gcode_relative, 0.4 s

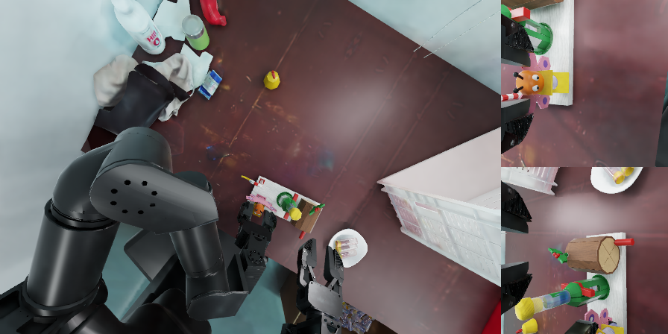R 397 -78 219, 57 26 -78, -42 91 0, 35. L 317 75 100, 30 15 -94, -44 90 0, 40. Camera 406 224 778, -4 -4 -100, 77 -63 0

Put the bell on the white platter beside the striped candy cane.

T1 G91 G1 X0.0 Y0.0 Z0.0 A0.0 B0.0 C0.0 S35.4
T2 G91 G1 X-4.0 Y-2.0 Z21.3 A0.0 B0.0 C0.0 S41.2
